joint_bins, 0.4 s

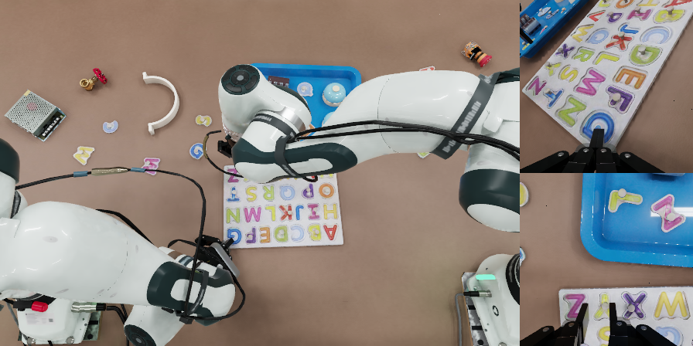R joints 66 38 -4 -97 4 136 58, 298 89 71, 0 2 -100, 5 -100 -2, 26. L joints -105 17 10 -154 107 139 -139, 90 133 22, 62 -36 -70, -74 -57 -36, 0. Camera -110 23 1043, 35 3 -93, 1 -100 -3

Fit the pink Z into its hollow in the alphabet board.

127 125 114 124 138 128 162 103 128 128 128 128 128 128 128 1
